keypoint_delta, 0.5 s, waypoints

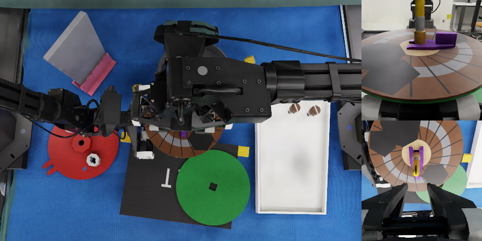R -5 548 117, 1 100 -1, 100 -1 -5, 27. L -8 654 141, 100 -1 0, 0 -1 -100, 7. Camera 792, -2 98 21, 100 2 0

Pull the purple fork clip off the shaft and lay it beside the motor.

R502510496500499500492501500 L500501500500498507500498492
